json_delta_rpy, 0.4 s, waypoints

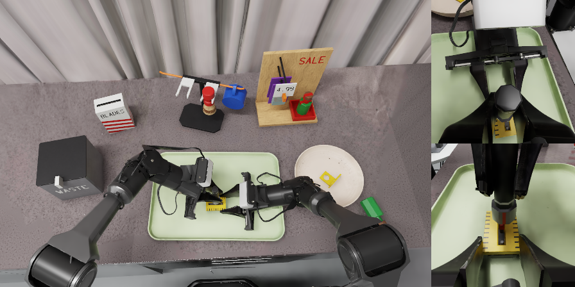R 253 -24 19, 1 90 -44, 100 -2 -1, 37. L 257 -1 80, -13 -71 -69, -98 18 0, 16. Camera 17 -8 848, 46 0 -89, -3 -100 -2

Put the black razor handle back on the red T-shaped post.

{"right": {"position": {"x": -0.6, "y": 0.4, "z": -0.4}, "rotation": {"roll": -0.2, "pitch": 0.1, "yaw": 0.1}, "grip": 0.28}, "left": {"position": {"x": -3.5, "y": 0.4, "z": -5.0}, "rotation": {"roll": 0.3, "pitch": 0.3, "yaw": -0.4}, "grip": 0.02}}
